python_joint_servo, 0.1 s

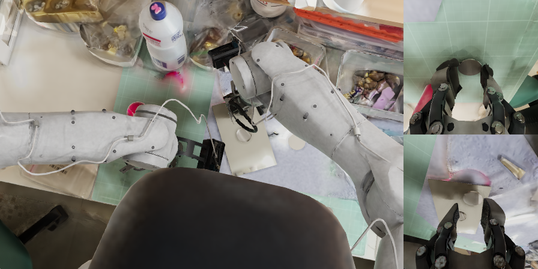R joints -15 -80 -5 -60 -9 18 70, 442 -37 28, -1 4 -100, 58 -82 -4, 38. L joints 26 -55 5 -102 40 -16 -68, 292 111 19, 0 -5 -100, -100 1 0, 33. Camera 150 4 1100, 19 4 -98, 20 -98 0
right.servo_j([-0.265, -1.396, -0.096, -1.040, -0.160, 0.315, 1.224])
right.gripper.move(0.038)
left.servo_j([0.457, -0.958, 0.096, -1.788, 0.700, -0.285, -1.179])
left.gripper.move(0.033)

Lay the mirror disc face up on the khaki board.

right.servo_j([-0.284, -1.243, 0.004, -1.176, -0.067, 0.278, 1.177])
left.servo_j([0.458, -0.809, 0.056, -1.890, 0.728, -0.347, -1.006])
left.gripper.move(0.019)
